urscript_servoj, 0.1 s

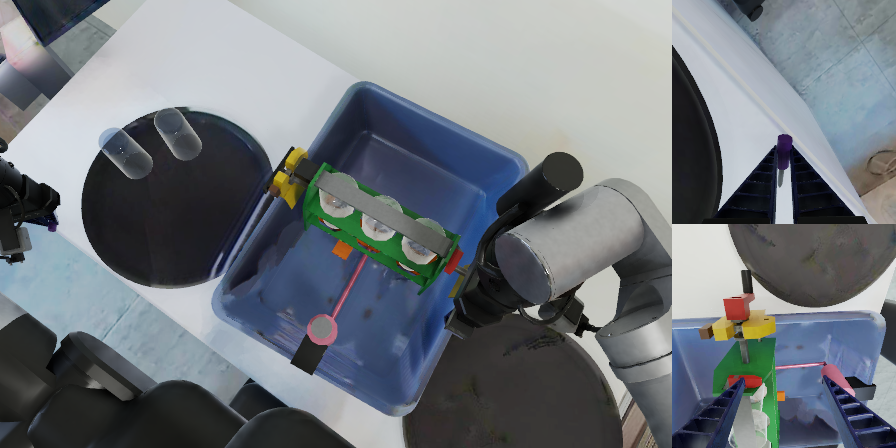R joints -114 -52 78 -87 -116 91 58, 366 -72 259, -7 0 -100, -99 -9 7, 79. L joints -6 109 -70 -72 155 47 -78, 85 633 21, -10 -13 -99, -76 65 0, 14. Camera 190 22 935, 23 16 -96, 57 -82 0
servoj([-1.9881, -0.9151, 1.3596, -1.5229, -2.0175, 1.5917, 1.0168]) # right
rq_move(61) # right
servoj([-0.1051, 1.9003, -1.2130, -1.2568, 2.7091, 0.8177, -1.3642]) # left
rq_move(221) # left

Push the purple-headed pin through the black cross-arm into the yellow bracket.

servoj([-0.0986, 1.9700, -1.2152, -1.2969, 2.7393, 0.8384, -1.3514]) # left
rq_move(255) # left
